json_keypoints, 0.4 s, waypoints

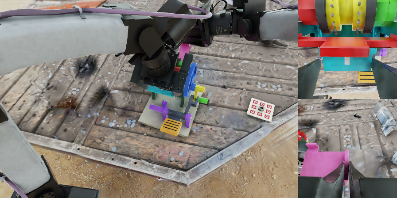R 469 7 165, 23 94 -26, 97 -24 0, 7. L 293 58 127, 47 -9 -88, -22 -97 -2, 85. Camera -82 1 558, 61 15 -78, 15 -99 -8
{"right": {"points": [441.2, -105.6, 195.9, 455.9, 10.1, 164.6, 481.9, 3.6, 164.5]}, "left": {"points": [236.7, 69.2, 232.6, 281.6, 6.6, 126.7, 305.0, 109.1, 128.2]}}

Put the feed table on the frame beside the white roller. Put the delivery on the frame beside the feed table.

{"right": {"points": [441.1, -105.6, 196.0, 459.1, 9.2, 164.7, 478.5, 4.4, 164.6]}, "left": {"points": [233.1, 77.5, 271.3, 281.7, 13.8, 167.7, 298.8, 117.1, 165.2]}}
